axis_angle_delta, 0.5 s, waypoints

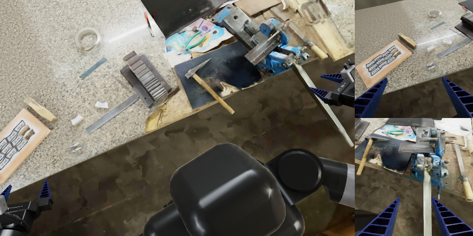R 148 -553 148, 74 19 -65, 23 -97 -1, 62. L 345 418 213, 76 -30 -58, -39 -92 -4, 103. Camera 152 17 989, 17 -10 -98, -53 -85 0

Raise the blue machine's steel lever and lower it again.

right position: -3.6 -2.8 -1.2; rotation: -0.34 0.85 -0.39 5.3; gripper: 6.2
